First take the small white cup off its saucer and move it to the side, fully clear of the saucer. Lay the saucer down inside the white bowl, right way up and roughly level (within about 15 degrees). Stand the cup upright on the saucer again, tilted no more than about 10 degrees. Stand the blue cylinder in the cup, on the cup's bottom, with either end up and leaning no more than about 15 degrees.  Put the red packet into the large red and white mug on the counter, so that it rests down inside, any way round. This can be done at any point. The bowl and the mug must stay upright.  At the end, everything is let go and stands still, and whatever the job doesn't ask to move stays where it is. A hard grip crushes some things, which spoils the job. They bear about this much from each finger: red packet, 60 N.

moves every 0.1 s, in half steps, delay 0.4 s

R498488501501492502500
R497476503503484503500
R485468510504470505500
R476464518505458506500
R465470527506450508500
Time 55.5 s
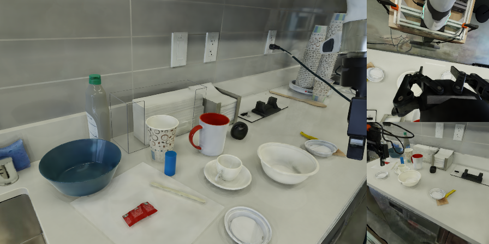C526 R581556337510597479438490423089e648449266

R457480536506446508500
R449490542506446508500
R443498550506444508500
R438502554506444508500
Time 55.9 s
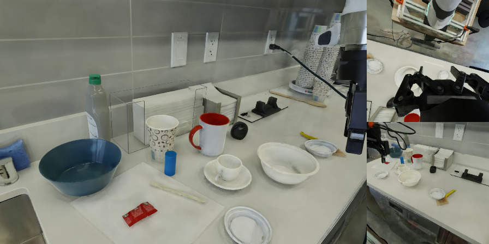C526 R578553339509598482449489415089e649449266

R437502556508444506500
R437504556508444506500
R438506554508444506500
R441510555508444509500
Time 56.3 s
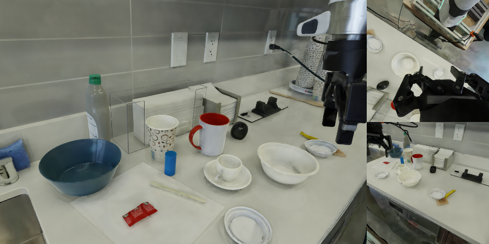C526 R571550343508599488473490404088e647447271

R444514552508444509500
R447518549508444509500
R449522548509444508500
R443534550507458505500
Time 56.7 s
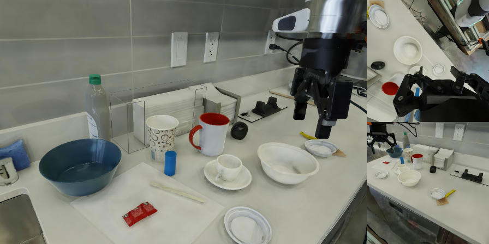C526 R562551349506600493501493400088e642445277

R437544553505470503500
R431554558504478502500
R445544549503484500500
R446552545503488500500
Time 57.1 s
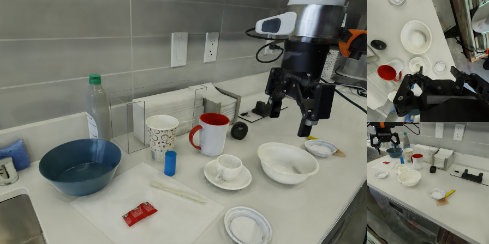C526 R554554354502600497527496404088e637444283

R447556542501490502500
R450558540501490502500
R451556536500492503500
R462540527500494503500
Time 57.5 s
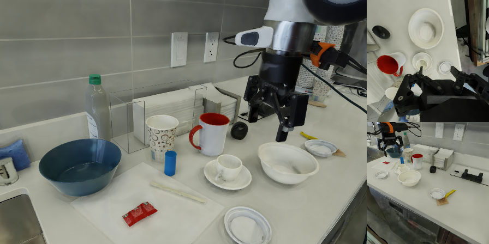C526 R547561360501600499537498407088e628444290

R467532523500494503500
R470526517500494503500
R472522516500496506500
R475522513500496506500
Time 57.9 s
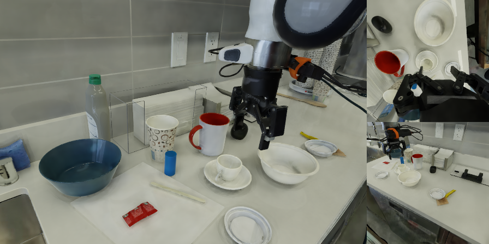C526 R541569365502600500540499408088e619445296

R476520512
R479518512
R479516512
R478516511
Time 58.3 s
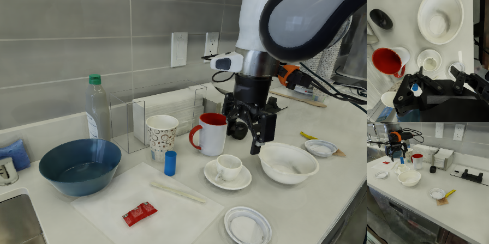C526 R538573367502600500541499409088e614446300

R479514510500496503500
R482510507
R487506506
R488502505
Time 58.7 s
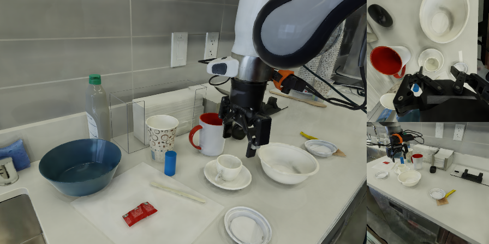C526 R537576368502600500542500409088e611447301

R488500505
R491500502
R494500502
hold
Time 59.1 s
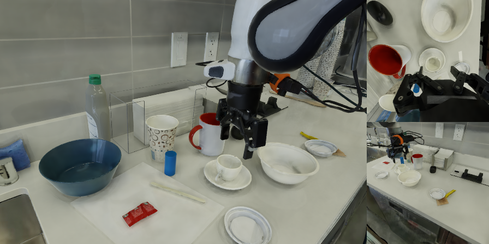C526 R536577369502600500543499410088e610448303

hold
hold
hold
hold
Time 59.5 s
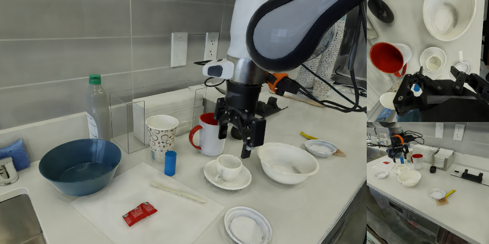C526 R534577369500600500544500410088e609448303

R498518501500492500500
R498536504500486500500
R500556503500484500500
R501568502500488500500
R503566500500492500500
R506560498
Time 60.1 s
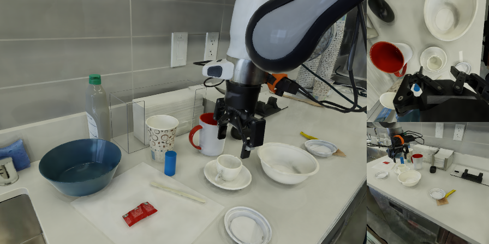C526 R534578370500600500545500411088e608448303

R507544496
R506532495
R506518495
R506508495
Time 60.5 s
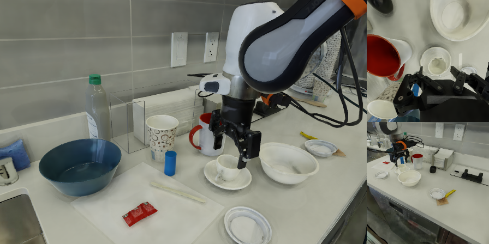C526 R533587371500600500551500414088e603450307

R508502494498500501460
R508500494498500501460
R508500494498500501460
R508500494500500500460
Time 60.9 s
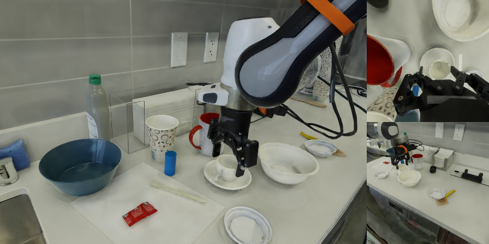C526 R533592371500600501551500414088e600452309

R506498495500500500460
R506498495500500500460
R506498495500500500460
R506498495500500500460
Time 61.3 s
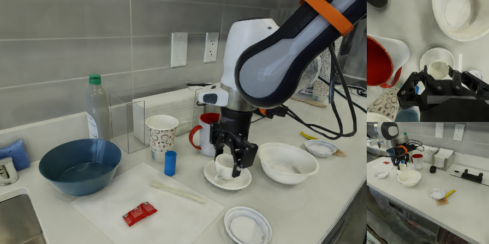C526 R533592371500600500551500414065e600452309

R505498496
R502498496
hold
hold
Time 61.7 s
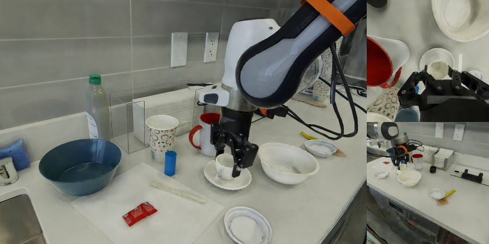C526 R534592371500600500551500414063e601452309

R500474500500502500490
R503448497500506500490
R525444477500516500490
R546448456499526498490
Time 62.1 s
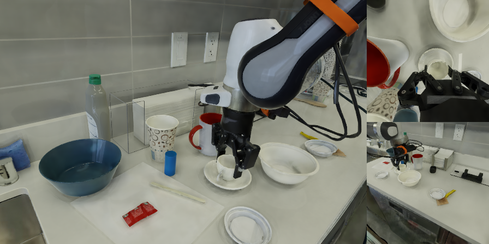C526 R534592370500600500551500414063e601452308

R559460445500528497490
R571474435500530497490
R576482431500532497490
R577488430500534497490
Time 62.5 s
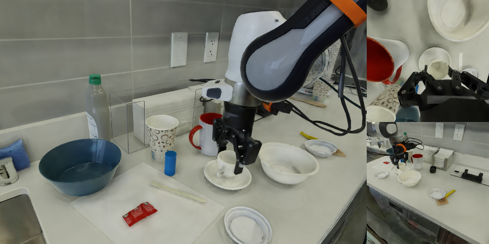C526 R535588369499600500549501413063e604450306

R557488447503526497490
R552492453504524499490
R545496460506522500490
R542500462506520500490
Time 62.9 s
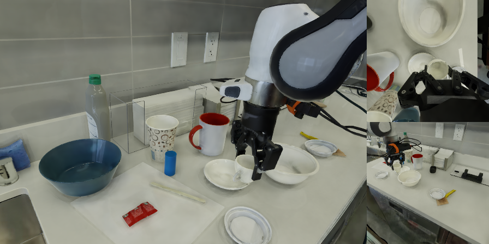C526 R544585360500600498536498407063e613446300

R534498472506516500490
R524504482504512502490
R515508490504510502490
R509512498504508502490
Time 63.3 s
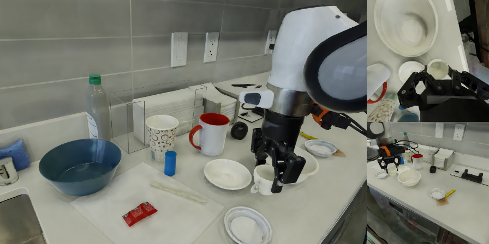C526 R553586351500600498526498403063e621445295

R504514502504508499490
R500514506504506499490
R495512509504506499490
R492514512
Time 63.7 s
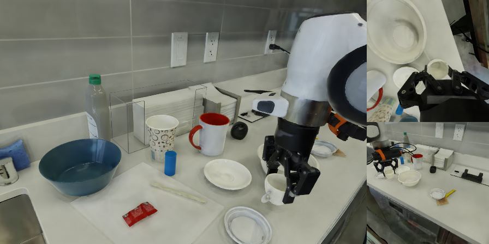C526 R557588347500600498522498402063e624444292

R493516514
R493518514
R493514514
R490508513
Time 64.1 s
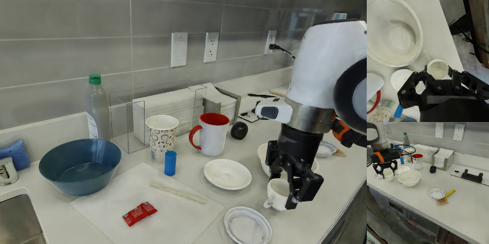C526 R558590346499600499521499402063e624444293

R490504513
R490500513
R490500513
R490500513
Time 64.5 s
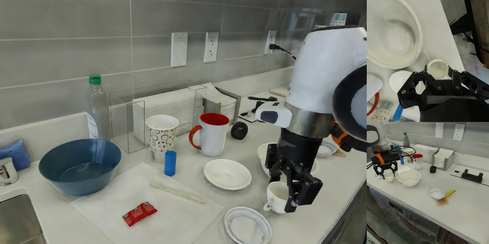C526 R559592345499600499520499402063e622444294

R490500513
R492500512
R492500509
R495500507
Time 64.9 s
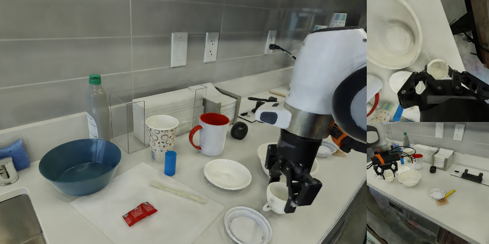C526 R559593346500600499520500402063e622444294

hold
hold
hold
hold
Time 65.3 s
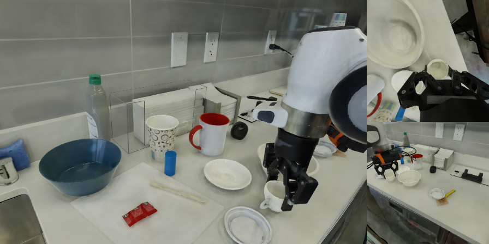C526 R557593347500600501519501402063e621444295

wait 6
R503498497498500501525
R503498497498500501525
R503498497498500501525
R502498499498500501519
